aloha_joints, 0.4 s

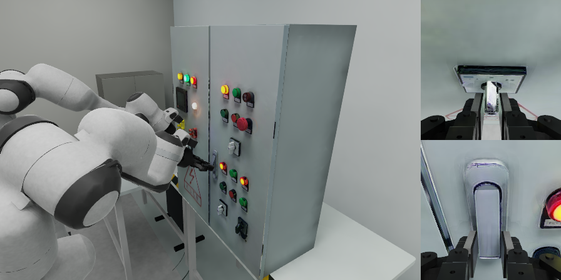R joints 99 -28 -70 -134 -105 140 56, 581 -28 346, 84 1 -54, 0 -100 -3, 19. L joints 15 -13 -22 -141 -7 165 -48, 583 188 336, 60 -2 -80, 0 -100 3, 13. Camera 106 -818 835, 48 79 -38, 85 -52 0
[0.257, -0.235, -0.380, -2.456, -0.116, 2.876, -0.831, 0.15, 1.721, -0.495, -1.224, -2.343, -1.832, 2.451, 0.980, 0.23]

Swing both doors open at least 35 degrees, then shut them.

[0.290, -0.229, -0.412, -2.457, -0.095, 2.905, -0.867, 0.00, 1.732, -0.463, -1.234, -2.344, -1.896, 2.442, 1.031, 0.00]
